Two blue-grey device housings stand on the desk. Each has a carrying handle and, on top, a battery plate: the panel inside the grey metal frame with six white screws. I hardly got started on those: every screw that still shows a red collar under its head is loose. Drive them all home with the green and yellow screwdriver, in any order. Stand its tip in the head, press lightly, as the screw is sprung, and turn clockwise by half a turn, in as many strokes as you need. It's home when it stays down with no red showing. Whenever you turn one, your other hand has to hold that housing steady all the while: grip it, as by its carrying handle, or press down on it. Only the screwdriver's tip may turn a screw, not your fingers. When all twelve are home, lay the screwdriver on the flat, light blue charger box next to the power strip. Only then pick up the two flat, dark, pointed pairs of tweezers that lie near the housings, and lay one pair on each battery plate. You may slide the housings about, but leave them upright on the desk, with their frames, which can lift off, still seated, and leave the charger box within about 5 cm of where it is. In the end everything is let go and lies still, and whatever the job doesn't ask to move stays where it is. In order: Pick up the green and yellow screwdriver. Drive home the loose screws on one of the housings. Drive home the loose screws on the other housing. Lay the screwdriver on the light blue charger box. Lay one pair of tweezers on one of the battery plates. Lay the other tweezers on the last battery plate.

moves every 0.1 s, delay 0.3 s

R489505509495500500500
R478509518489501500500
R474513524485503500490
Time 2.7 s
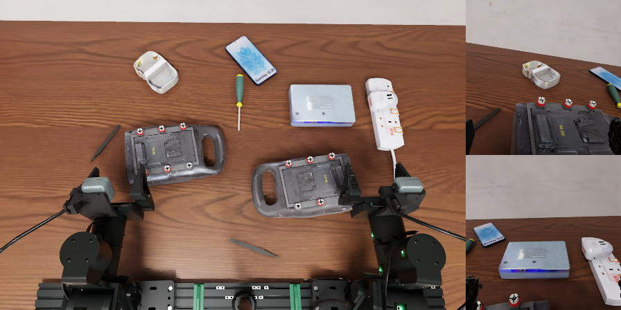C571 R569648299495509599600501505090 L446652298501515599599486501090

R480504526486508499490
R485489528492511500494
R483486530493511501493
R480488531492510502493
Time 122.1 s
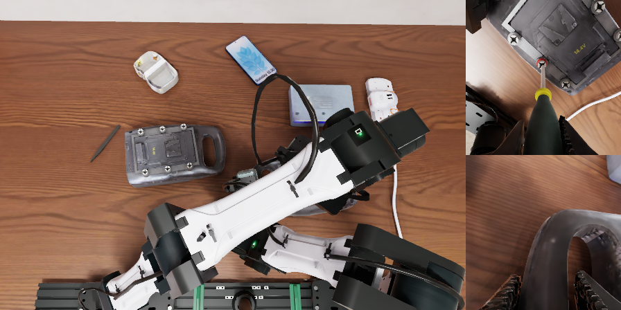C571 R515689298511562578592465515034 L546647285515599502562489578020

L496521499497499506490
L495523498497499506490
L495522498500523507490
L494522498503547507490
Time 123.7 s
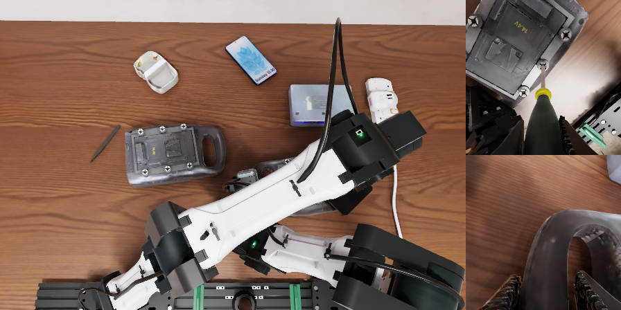C571 R515689298511562578592465515034 L545648284513599502567493426020

L495522500508587508490
L496522499508587508490
L496522498508587508490
L497522498508586508490
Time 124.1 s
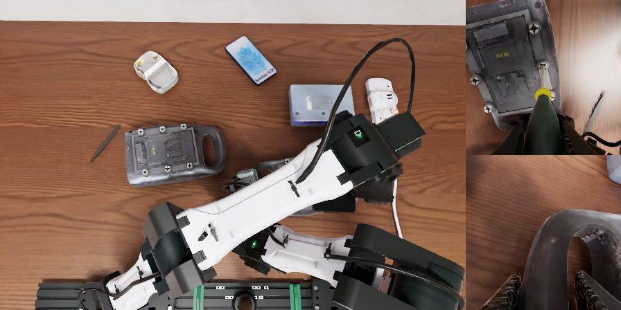C571 R515689298511562578592465515034 L544648284513599503481506402020

L496522498506576508490
L496522498505566508490
L494510500505545504490
L492498502505527500490
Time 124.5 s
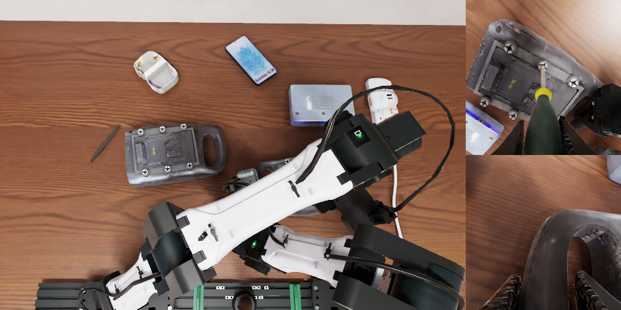C571 R515689298511562578592465515034 L544648285514599504416514448020

L489486504505514496490
L488474506506507492490
L489475506500480491490
L491478504493456490490
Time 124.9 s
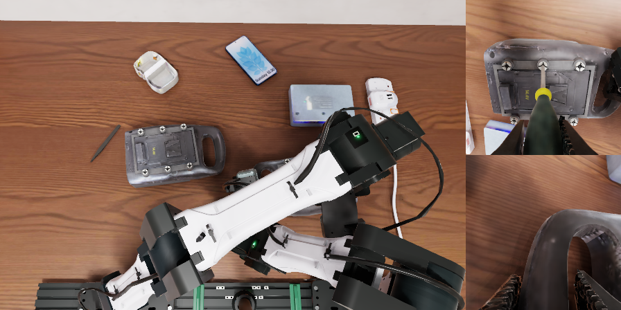C571 R515689298511562578592465515034 L544648285515599505402515488020

R500500500500500500514 L493486501487436491490
R500500500500500500514 L494491500484425491490
R500500500500500500512 L498492515484438488490
R502497501 L501492529487454486490
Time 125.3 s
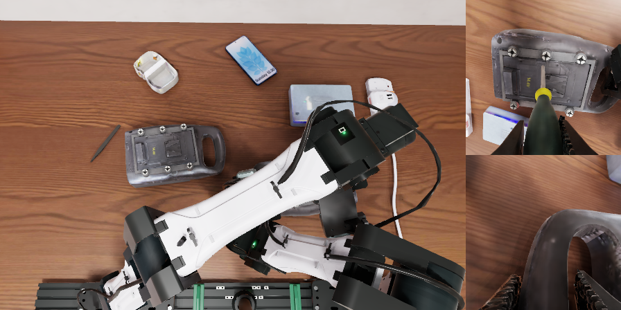C571 R515689298511562578592465515034 L542644287520598508406521472020

R502497502502503501500 L500492526491472488490
R502497502502503501500 L503494528492480488490
R502496502502502501500 L510495531492484486490
R502497502502502501500 L510496529493488486490
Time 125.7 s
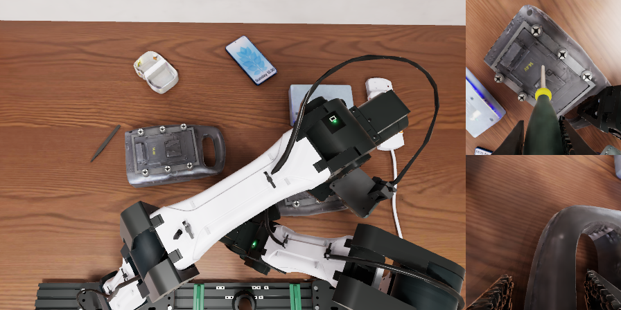C571 R515690298509564577592465518046 L542643292524597508439522424020

R500493501 L509498533492487486490
R499489499 L510496534491487485490
R497488499 L511496529492489486490
R492482497502501503500 L510497532492488486490
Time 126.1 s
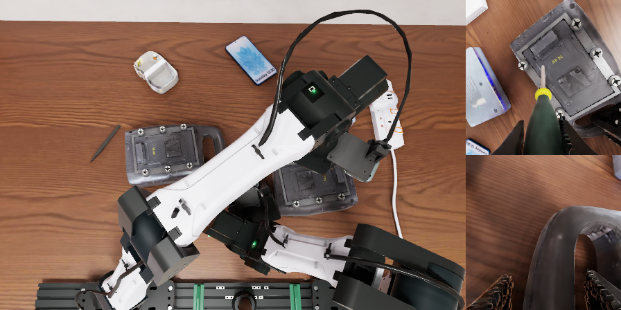C571 R515689298510563577592464517046 L544643302534594508455524414020

R487476496502500504500 L512496534492487485490
R485474498503500506500 L511495530493489486490
R482467497504500508500 L508502530492488486490
R482462494503500507500 L510507531491487484490
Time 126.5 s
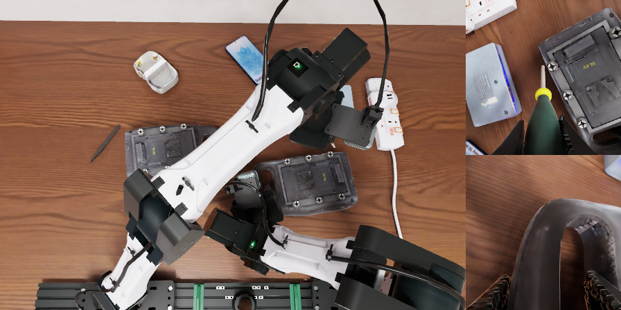C571 R517689296514564576590460517046 L547643313544590508469523408020

R482465496503500507500 L507508524491489487490
R484469495499496507500 L503522521488488489490
R490475492493492504500 L505530523488487488490
R492480491491490502500 L503529519488489489490
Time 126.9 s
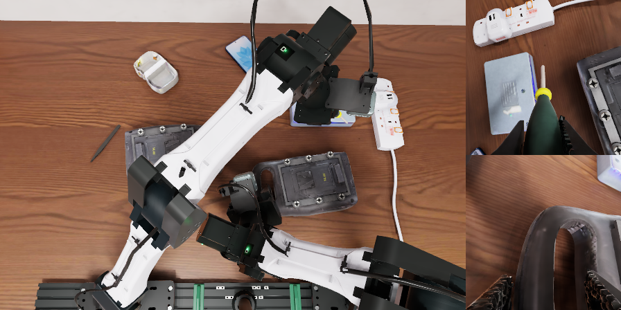C571 R515683294515564575589459518046 L550643324555583512483525405020

R490481489488487501494 L500529520487488489490
R491483487486485500494 L502529524487487487490
R490484488487486500500 L502527519488489489490
R490484488486486501500 L500532519486488490490
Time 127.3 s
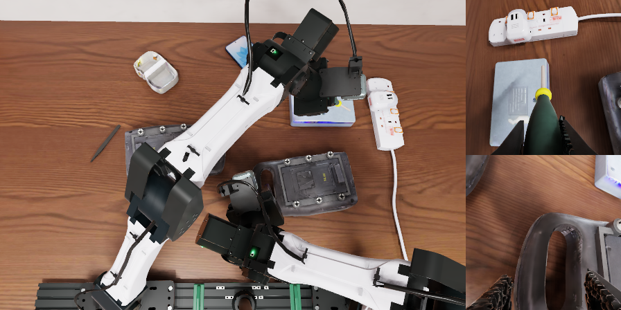C571 R514676292511568573589461523045 L553650334565575515499521402020

R492485486485485500500 L502532523487488488490
R492486488487486501500 L501527520488489489490
R491489485486484501500 L498529518487489491490
R493492481483483499500 L500528518488489490490
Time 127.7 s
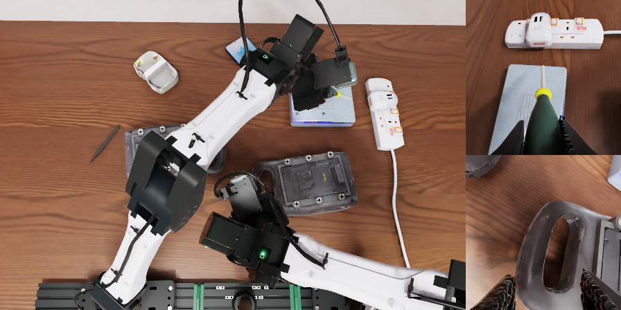C571 R515673287506577564584461539041 L555656343572566520513514402020

R495494477481481499495 L500520512490493492490
R493494475480480500495 L496517503491496496490
R493494474479479500500 L495510499493498498490
R493494473479479500500 L497504498496499498490
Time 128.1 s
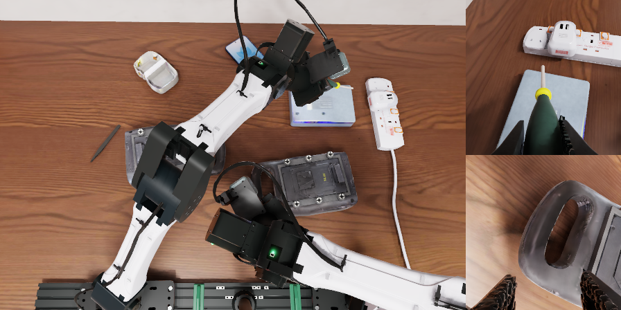C571 R516672282504586552576464554040 L557663351577559524525506403020

R493494473479479501500 L497503499497500499490
R493493473479479502500 L497504499
R492493474480480502500 L497503499
R491493477482482503500 L497503499
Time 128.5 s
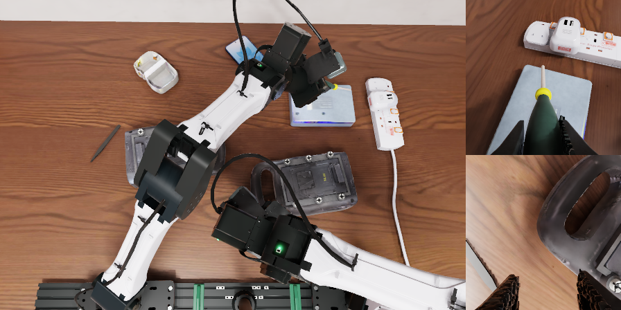C571 R518673274503594533563472573036 L557665352577559523528501404020

R491493480485484503500 L498502500
R491494486489488504500
R491495488490490504500
R493496488490491503500
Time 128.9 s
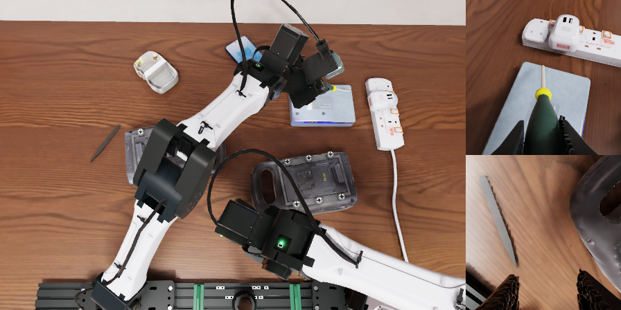C571 R519672267503599516550485585036 L556666351577559522528499404020

R493496488490491502500
R493497488490491502500
R493496488490491502500
R493496490491492503500
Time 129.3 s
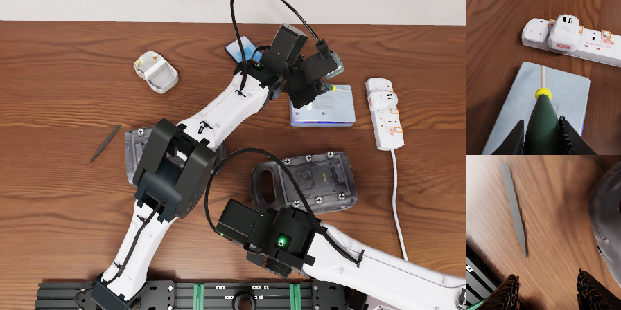C571 R519672264503600508543491590036 L556666351577559522528499404020

R492496493493494504500
R492496496495496504500
R492496497496497503500
R493496497496498503500
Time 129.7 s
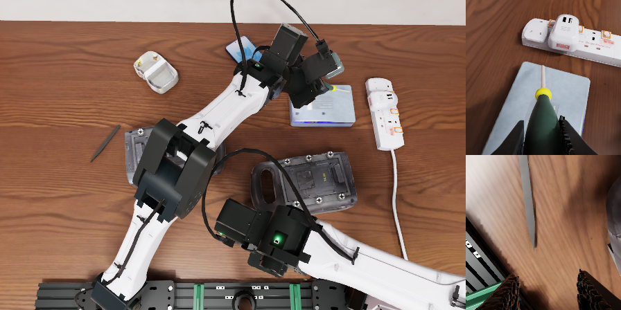C571 R520672261505600502537496593036 L556666351577559522528499404020

R493495497497498504500
R494496498497498503500
R496497498498499502500
R498498499
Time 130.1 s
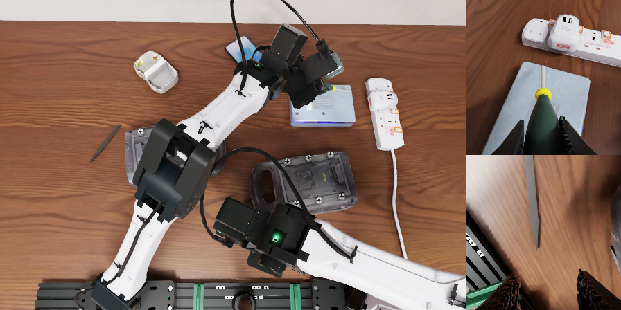C571 R519672261504600500536498593036 L556666351577559522528499404020

hold
hold
hold
hold
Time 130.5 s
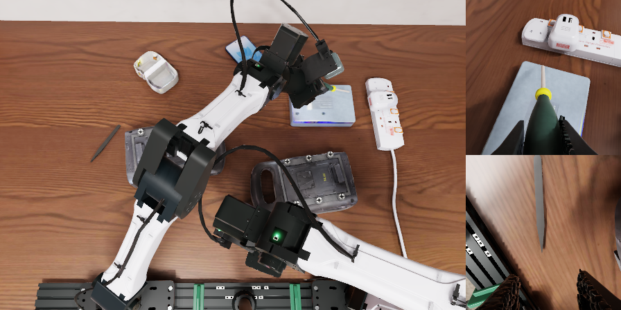C571 R518671260502600498534501594036 L556666351577559522528499404020

L500508501500500499507
L500517502
L498526501
L493537496
L490541493497500502500
